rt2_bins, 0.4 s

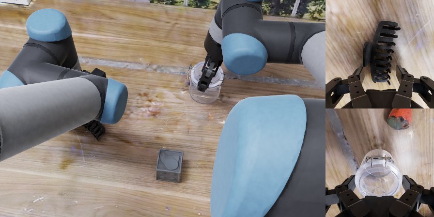R 701 -21 74, 4 17 -98, -97 23 0, 85. L 576 287 28, 0 0 -100, -92 40 0, 57. Camera 97 3 796, 56 8 -83, 14 -99 0

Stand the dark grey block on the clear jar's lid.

0 125 124 154 125 130 122 0 127 126 148 127 129 130 0
